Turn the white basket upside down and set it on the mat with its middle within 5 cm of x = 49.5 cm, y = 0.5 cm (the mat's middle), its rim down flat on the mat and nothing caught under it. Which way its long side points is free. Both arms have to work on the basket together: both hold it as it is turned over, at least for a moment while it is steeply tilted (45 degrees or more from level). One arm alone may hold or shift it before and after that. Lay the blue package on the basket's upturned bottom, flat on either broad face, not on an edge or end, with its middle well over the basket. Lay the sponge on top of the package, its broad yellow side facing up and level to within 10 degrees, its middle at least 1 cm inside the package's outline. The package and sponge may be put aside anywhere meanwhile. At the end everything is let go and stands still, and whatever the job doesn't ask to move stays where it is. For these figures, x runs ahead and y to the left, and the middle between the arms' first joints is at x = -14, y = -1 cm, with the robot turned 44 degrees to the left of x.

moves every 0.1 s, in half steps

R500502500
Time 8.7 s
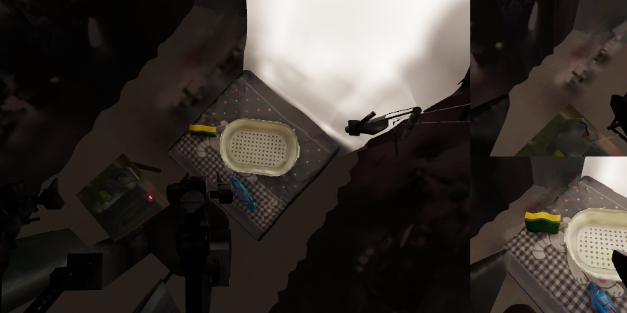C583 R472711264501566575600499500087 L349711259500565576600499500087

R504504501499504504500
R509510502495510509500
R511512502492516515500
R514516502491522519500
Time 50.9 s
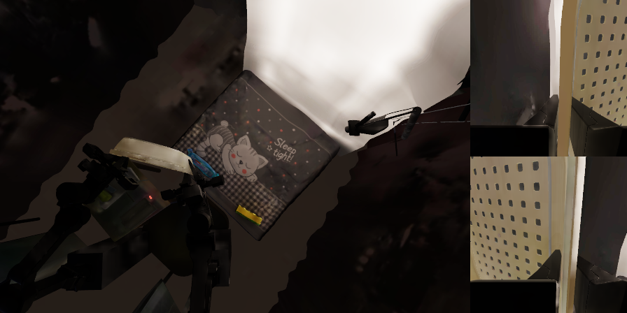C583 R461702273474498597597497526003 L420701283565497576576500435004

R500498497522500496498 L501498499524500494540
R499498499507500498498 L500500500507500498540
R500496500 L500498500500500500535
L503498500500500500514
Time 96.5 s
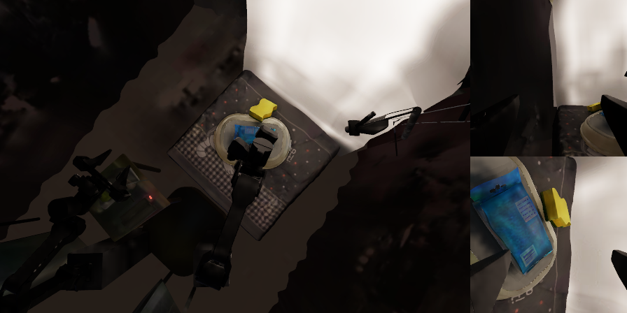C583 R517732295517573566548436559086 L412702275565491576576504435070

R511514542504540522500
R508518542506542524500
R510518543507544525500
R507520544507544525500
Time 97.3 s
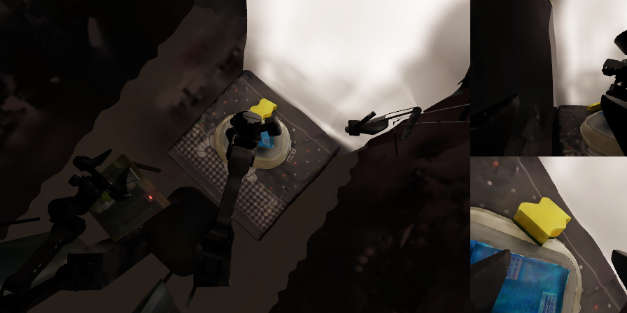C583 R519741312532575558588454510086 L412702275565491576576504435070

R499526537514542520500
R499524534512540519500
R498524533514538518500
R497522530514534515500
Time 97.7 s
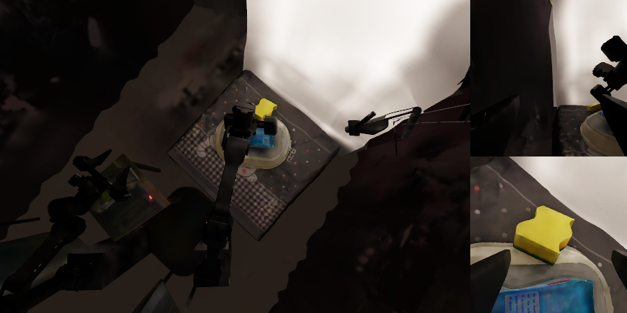C583 R518745320539574555592465481086 L412702275565491576576504435070

R496520526514532515500
R496520523512528513500
R497518519512526511500
R497516516510522509500
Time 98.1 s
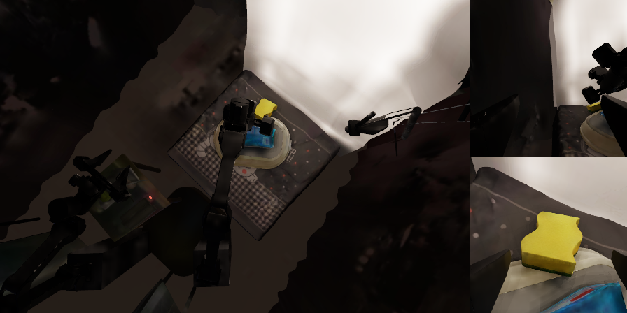C583 R517749324545573552588474461086 L412702275565491576576504435070

R496510513509516508500
R496506510506512505500
R499504504503508503500
hold
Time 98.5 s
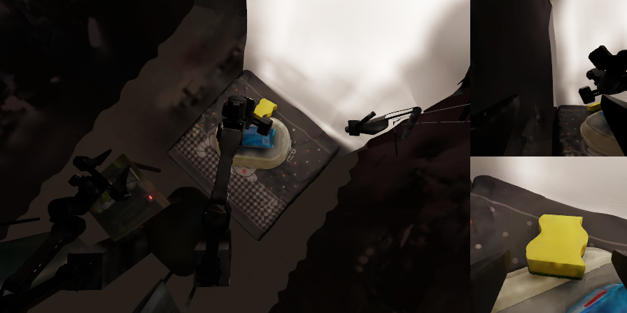C583 R517751326546572552586478453086 L412702275565491576576504435070

hold
hold
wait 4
R503512503
R509522505
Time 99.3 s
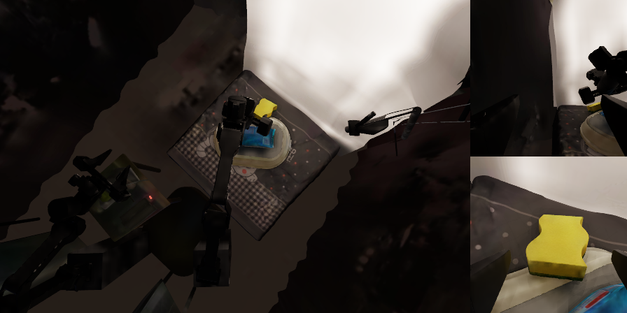C583 R517752326546572552586478453086 L412702275565491576576504435070

R510530506
R513528506497500500500
R512528505
R510526506
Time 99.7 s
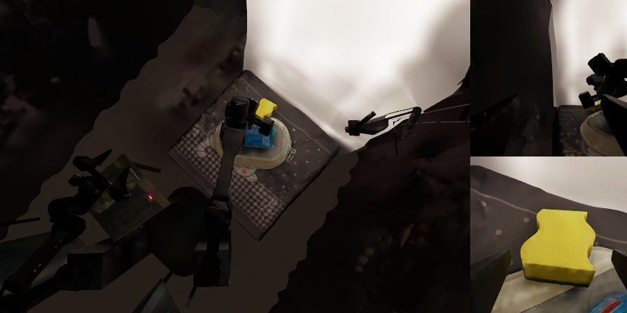C583 R520758327546573551586478453086 L412702275565491576576504435070

R507520504
R506522505
R506524505
R510528506
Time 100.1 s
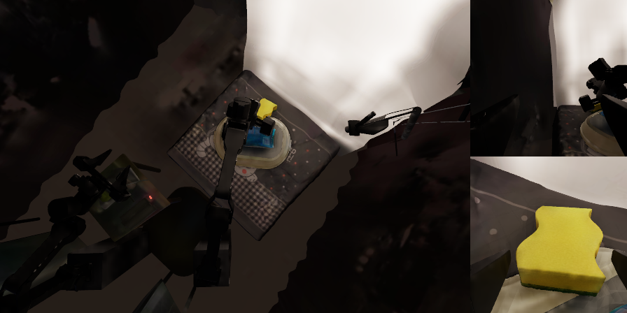C583 R521762328546573551586478453086 L412702275565491576576504435070

R509524505
R506514503499500501495
R501504501499500501495
R500498500500500500492
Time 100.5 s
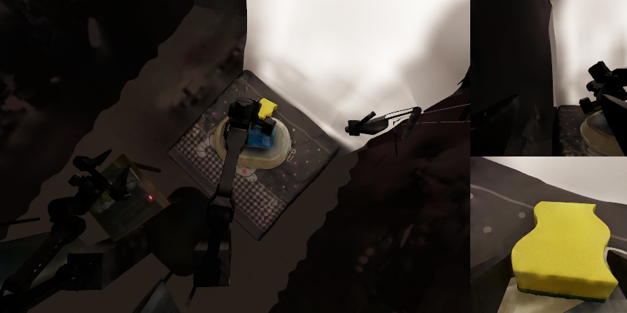C583 R522765328546573550586478453078 L412702275565491576576504435070

R501498499500500500492
R499500499500500500495
R500498500500500500492
R499498501500500500492
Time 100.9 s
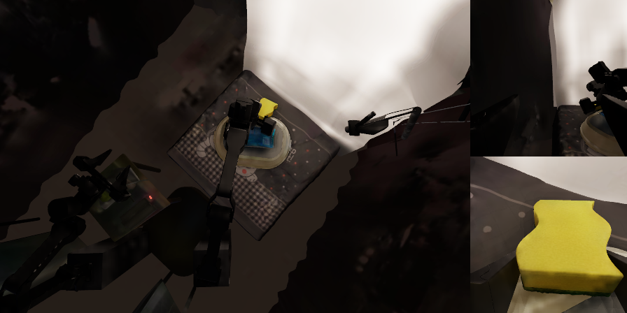C583 R522765328546573550586478453064 L412702275565491576576504435070

R500498500500500500492
R500498500500500500492
R500500500500500500495
R500498500500500500492
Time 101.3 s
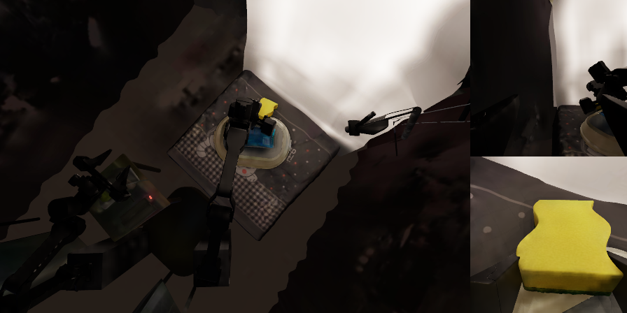C583 R522765328546573550586478453059 L412702275565491576576504435070

R500500500500500500495
R500498500500500500495
R500490497503500500506
R494474495504498498500
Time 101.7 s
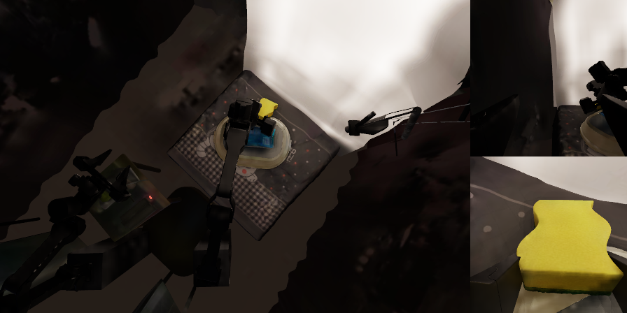C583 R522764328546573550586478453059 L412702275565491576576504435070

R493470493505498497500
R493470493
R493472493504498498500
R491474492504498498500
